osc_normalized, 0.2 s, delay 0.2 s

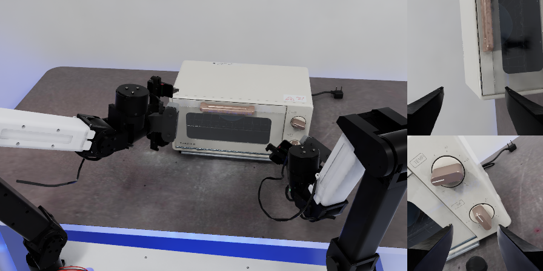R 344 -211 93, 98 2 -21, -10 -83 -56, 51. L 327 87 222, 91 -37 -19, -18 7 -98, 70. Camera -485 -78 734, 80 9 -59, 11 -99 0

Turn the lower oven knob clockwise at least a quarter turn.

[0.045, 0.007, -0.004, -0.088, 0.015, 0.004, -0.19, 0.000, 0.000, 0.000, 0.000, 0.000, 0.000, -0.59]
